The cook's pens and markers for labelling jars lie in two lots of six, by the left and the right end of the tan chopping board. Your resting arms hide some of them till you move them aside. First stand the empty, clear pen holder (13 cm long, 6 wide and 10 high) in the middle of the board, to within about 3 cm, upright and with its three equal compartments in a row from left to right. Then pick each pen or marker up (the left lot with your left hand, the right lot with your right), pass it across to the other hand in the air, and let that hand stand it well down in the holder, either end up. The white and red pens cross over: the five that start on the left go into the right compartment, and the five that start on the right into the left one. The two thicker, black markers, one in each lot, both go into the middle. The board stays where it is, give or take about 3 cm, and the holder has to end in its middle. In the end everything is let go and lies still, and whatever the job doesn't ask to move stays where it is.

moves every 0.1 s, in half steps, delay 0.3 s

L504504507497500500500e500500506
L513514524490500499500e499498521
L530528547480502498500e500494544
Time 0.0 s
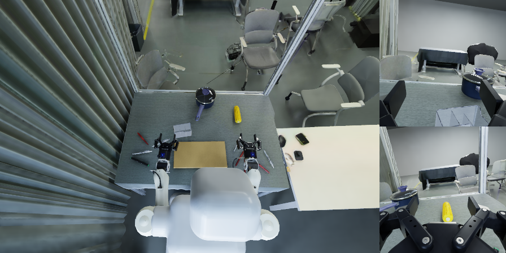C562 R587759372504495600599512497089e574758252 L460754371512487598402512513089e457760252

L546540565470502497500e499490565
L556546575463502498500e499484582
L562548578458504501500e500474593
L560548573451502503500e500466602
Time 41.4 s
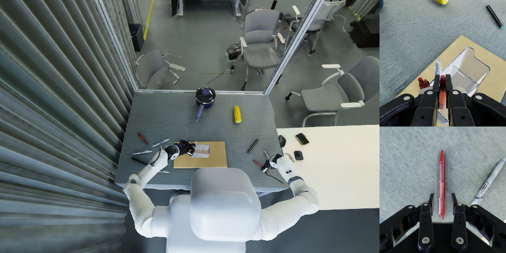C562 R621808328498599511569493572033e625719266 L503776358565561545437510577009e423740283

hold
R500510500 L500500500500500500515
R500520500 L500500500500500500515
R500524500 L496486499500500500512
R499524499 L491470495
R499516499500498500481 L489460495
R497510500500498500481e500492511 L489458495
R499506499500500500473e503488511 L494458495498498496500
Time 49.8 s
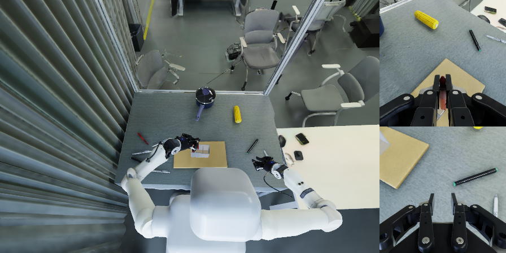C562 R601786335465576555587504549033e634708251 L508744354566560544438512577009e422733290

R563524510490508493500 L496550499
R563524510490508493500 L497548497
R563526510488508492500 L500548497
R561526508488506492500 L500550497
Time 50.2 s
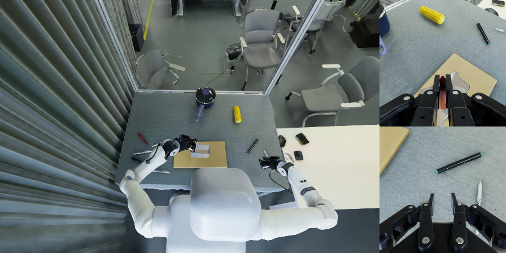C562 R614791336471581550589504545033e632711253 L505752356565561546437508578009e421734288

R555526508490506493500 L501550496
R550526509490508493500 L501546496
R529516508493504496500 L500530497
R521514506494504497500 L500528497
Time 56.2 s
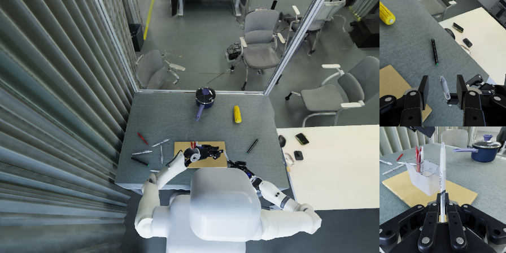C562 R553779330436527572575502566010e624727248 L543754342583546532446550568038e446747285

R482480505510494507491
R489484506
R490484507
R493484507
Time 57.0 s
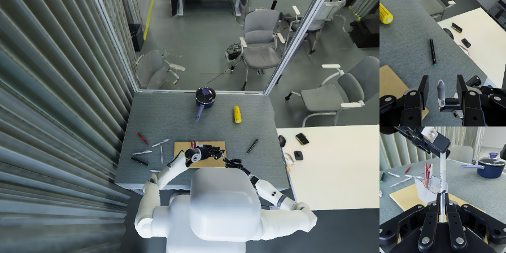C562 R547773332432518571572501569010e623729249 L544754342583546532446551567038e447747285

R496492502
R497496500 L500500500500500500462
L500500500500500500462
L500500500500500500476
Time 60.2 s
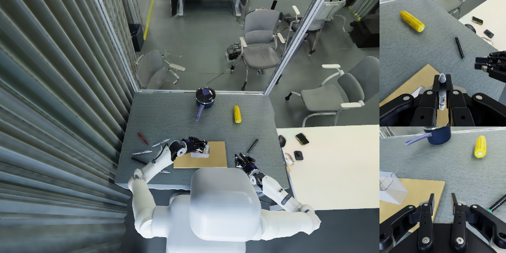C562 R573782343470550581595519524033e624727248 L519744350573556540439526575010e429737290

R551522540479528499500 L445516520510500512492
R549522541477528501500 L451532517512500514492
R548518543479528502500 L471550508506498508492
R548516543480528501500 L489560503
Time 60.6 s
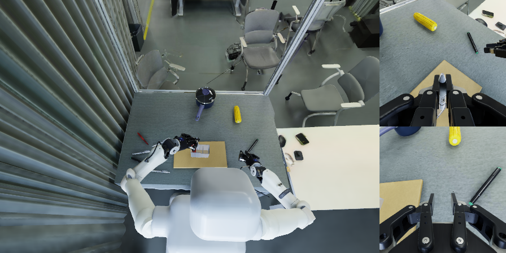C562 R584788350486564576598520501033e621730253 L507743354568559544438515577010e421733290

R548520540479528499500 L497568497
R548522540479526499500 L498566496
R543524538480526501500 L500566494
R538522536480526501500 L498562496
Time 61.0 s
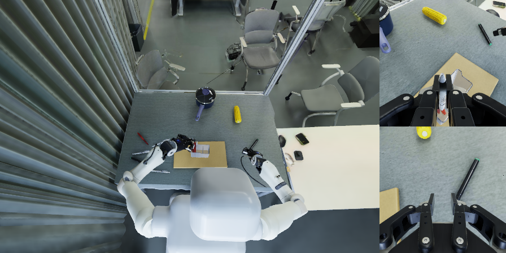C562 R595794357501576565596518477033e617732262 L502752356565560547437508577010e418734286

R519512524487516502500 L498540496
R513508521489516500500 L500532497
R517518514484520499500 L501532499
R512512517489516500500 L500532494
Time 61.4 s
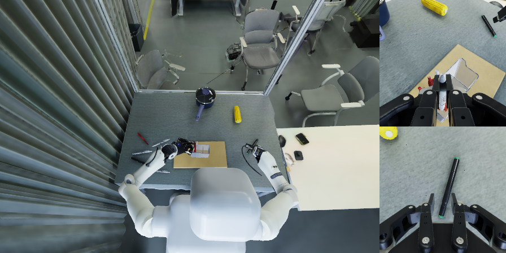C562 R604799363512585551590513458033e611733273 L502764355565560547437508577010e419737283

R507510513489514500500 L498524496
R506512508486516500500 L500522497
R502510510489514500500 L501520499
R500506508492510500500 L501516499
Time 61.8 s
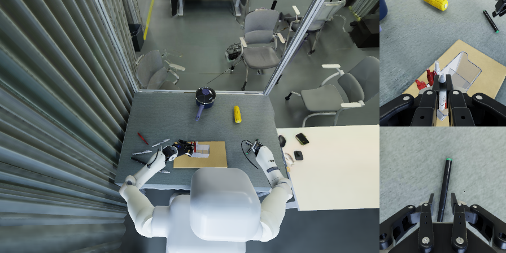C562 R608803365518590541584508446033e606732281 L502769355565560547437508577010e420738281

R499508504492510500500 L500514497
R500510503493510499500 L500516497
R497510503493510499500 L500518497
R497506503494508500500 L499512499
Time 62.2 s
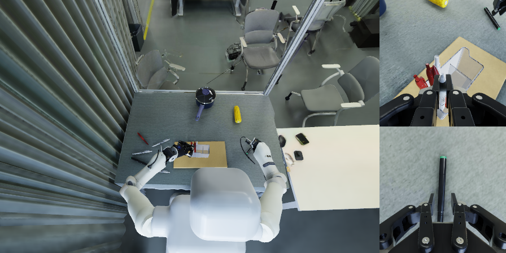C562 R609806365521593531578503438033e600731287 L502772355565560547437508577010e420739280

R497500506 L500506500
hold
hold
hold
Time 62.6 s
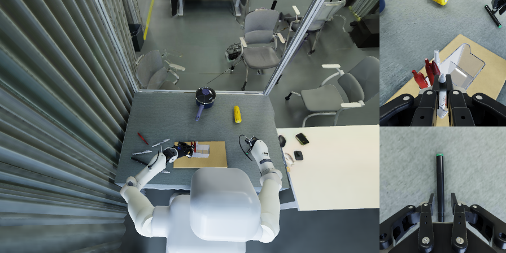C562 R609808365523594525574500433033e596730291 L501775355565560547437509577010e420740280

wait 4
R500510500 L500500500500500500514
R500518500 L500500500500500500514
R499522499 L496484496500500500511
R499520501 L491470492
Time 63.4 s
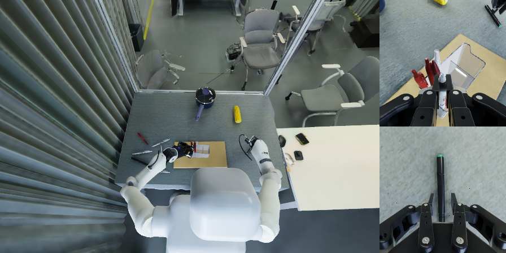C562 R609808366523594525574500433033e595730292 L502775355565560546437509577011e420739280

R500514500500500500486 L487460493
R499508501500500500486 L487460493
R501504501500500500471 L496460493498500496500
R499500501500500500478 L503460491496500493500
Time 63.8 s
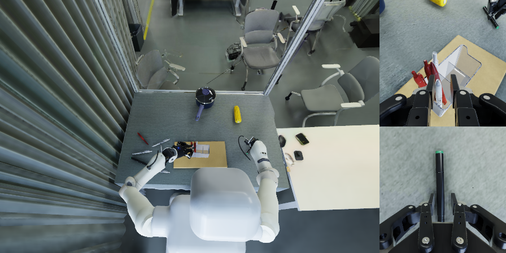C562 R609812366523594525574500433031e592731293 L501771353565560546437509577022e419739280

R501482499500500500486 L513462493494500492516
R501464499503500500486 L520464491494500492516
R496452493513486498486 L528470491496500493510
R485448483521474498490 L534474491496500493500
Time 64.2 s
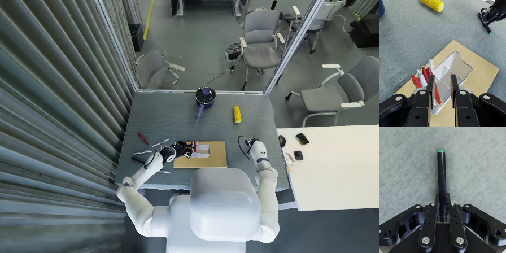C562 R608811366522594525574500433014e594731292 L501763351568559544438514577028e417737280

R477456470523470499490 L537478491494500492500
R468464464525470499490 L539482490494500492500
R459472462525472499490e537522417 L539486490494500492500
R456478459523472499490e526522420 L541486489494500492500
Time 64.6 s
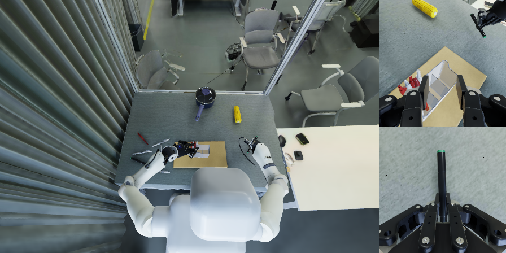C562 R604800365518590541584508446014e605732281 L507759349570558542438521576037e420738281

R452484457523472502490 L539488490494500492500
R454486456524470501490 L541490489494500492500
R454488456523470499490 L541492489493500493500
R452488457523472499490 L541494492493500493500
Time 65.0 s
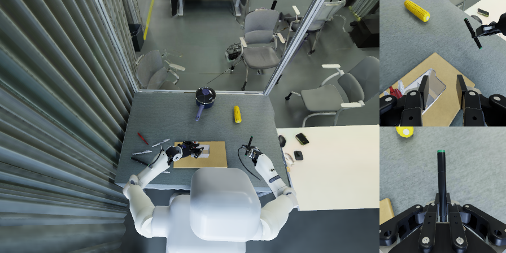C562 R593794358506580560593517468014e612735266 L515756347573555540439527575037e425740283

R451488459525472499490 L539494493494500492500
R449490458524470501490 L541496492494500492500
R449490458523470499490 L541498492493500493500
R449490458523472499490 L541498492493500493500
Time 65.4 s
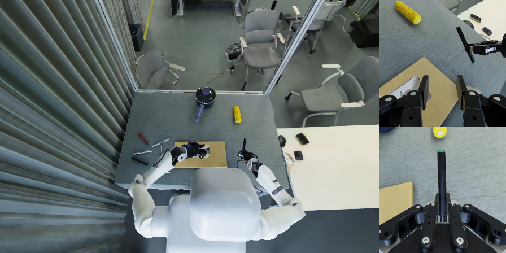C562 R584790352493569573597521490014e616736255 L522755346576553538441533573037e430742284

R448490459523472499490 L541496492494500492500
R448488459523470499490 L541496492494500492500
R447484460524470501490 L541498492493500493500
R448482465524472501490 L541498492493500493500
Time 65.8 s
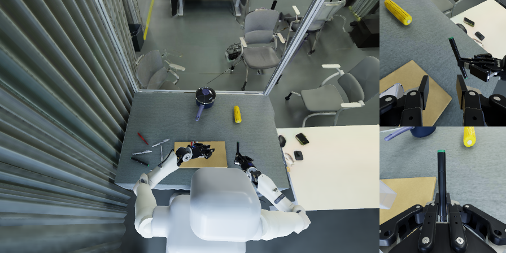C562 R571787343474552581596520518014e619734247 L531754344579550535443540571037e437744285

R447480466524470498490 L538498492494500492500
R447476469524470498490 L534498493494500492500
R450472474524470501490e498502493 L528500494494500495500
R454470481523472502490e497502497 L522500494494500495500
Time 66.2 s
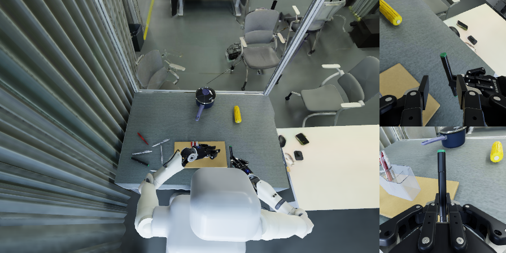C562 R560783337458539582591515539014e620733243 L539754343581548533445546570037e442746286

R476482491513486501490 L513500495
R483480498514484500490 L504500498
R480472501520478499490
R487478505517484500490
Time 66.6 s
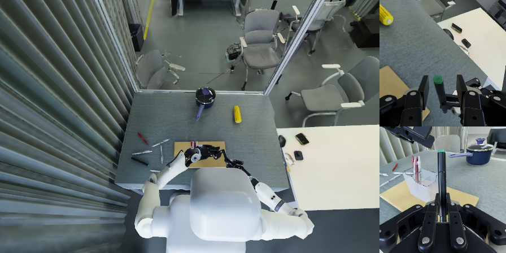C562 R551777332442526577581507558014e620733243 L544754342583546532447550568037e447747286

R492482506508492500490
R493484507
R493484507
R497486506
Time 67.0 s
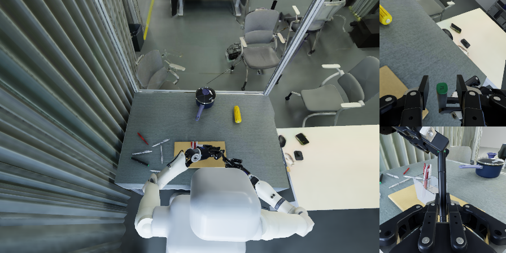C562 R547773332433517572573501568014e620733245 L544754341583545531447551568037e447747286

R499486507
R499486507
R497484509
R497488506
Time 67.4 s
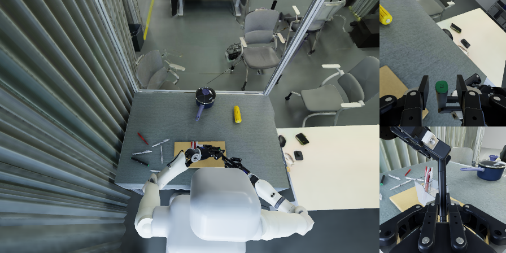C562 R545771333432517571572501569014e620733246 L544754341583545531447551568037e447747286

R500492503 L500500500500500500463
R501498501 L500500500500500500463
L500500500500500500476
L500500500500500500486
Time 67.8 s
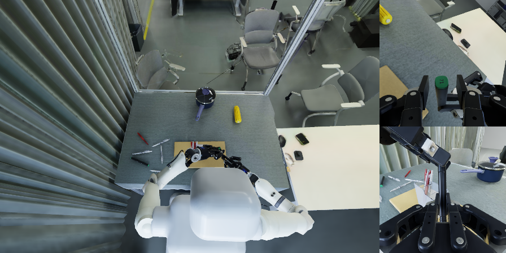C562 R545769334432517571572501569014e620732247 L544754341583545531447551568031e447747286

L500500500500500500486
L500500500500500500486
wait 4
R501498501500500500520
R501498501500500500520
R500500500500500500516
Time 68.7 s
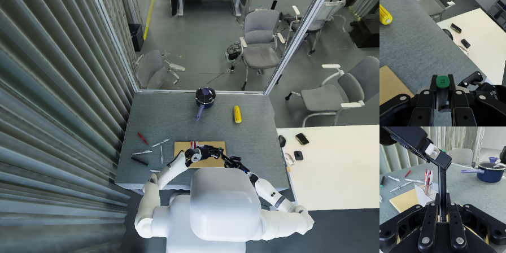C562 R545768334432517571572500569014e620732247 L544754342583545531447551568015e447747286

hold
hold
hold
hold
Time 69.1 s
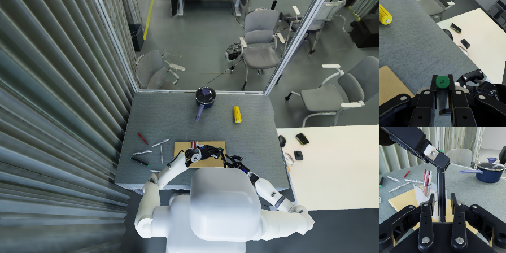C562 R545768335432517572573500569033e621732247 L544754342583545531447551568015e447747286

R507498493 L487492507504500504490
R512496487 L475486515506500508490
R516498483 L458474527509500511490
R516498483 L450466532512500514490
R516498483 L446462537513500515490
R516496483 L446464537513500515490
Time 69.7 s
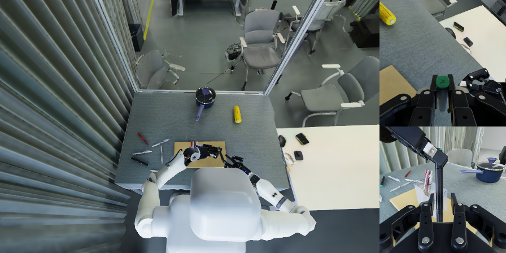C562 R546768333432517572573500569033e622731246 L541753343582548532445547569015e445745287

R511498488 L444466538513500515490
R506500497 L444468535513500515490
L443474537510500515490
L442480538510502515490
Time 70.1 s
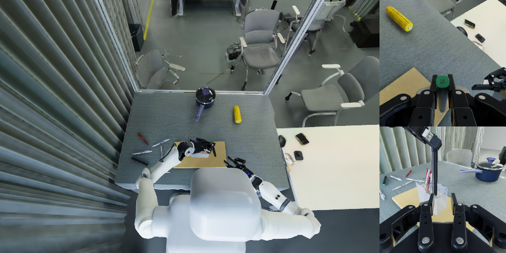C562 R549767330432517571572500569033e624728243 L530747350576554535441535572015e438739292

L442500538513500515490
L443516537513500515490
L464542521506500511490
L483560509503500506490
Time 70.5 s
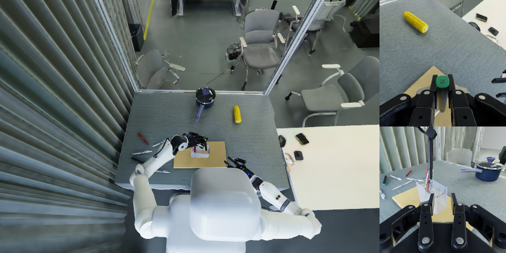C562 R550767329432517571573500569033e624727243 L518743357569560540438521576015e431733295

L496572499
L496574499
L499570499
L500566497
